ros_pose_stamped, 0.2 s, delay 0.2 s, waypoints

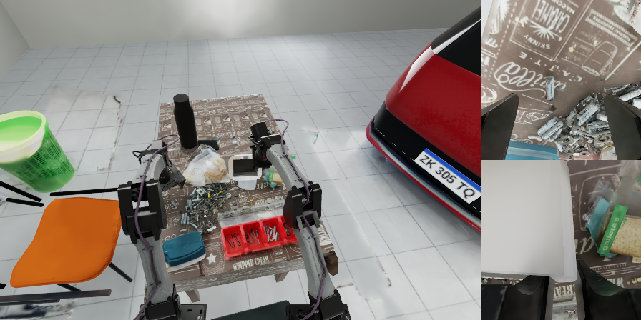R 545 -66 101, 48 2 -88, 5 -100 1, 18. L 433 311 58, 19 11 -98, 67 -74 5, 87. Camera -92 46 867, 66 -3 -75, 0 -100 3
right_pose: {position: {x: 0.5449, y: -0.0664, z: 0.1008}, orientation: {x: -0.969, y: -0.027, z: -0.247, w: 0.002}}
right_gripper: {position: 0.0183}
left_pose: {position: {x: 0.4328, y: 0.3108, z: 0.0582}, orientation: {x: -0.927, y: -0.358, z: -0.109, w: 0.018}}
left_gripper: {position: 0.0870}

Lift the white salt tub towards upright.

right_pose: {position: {x: 0.5341, y: -0.0675, z: 0.0962}, orientation: {x: -0.975, y: -0.057, z: -0.216, w: 0.011}}
right_gripper: {position: 0.0000}
left_pose: {position: {x: 0.4328, y: 0.3108, z: 0.0583}, orientation: {x: -0.929, y: -0.354, z: -0.105, w: 0.017}}
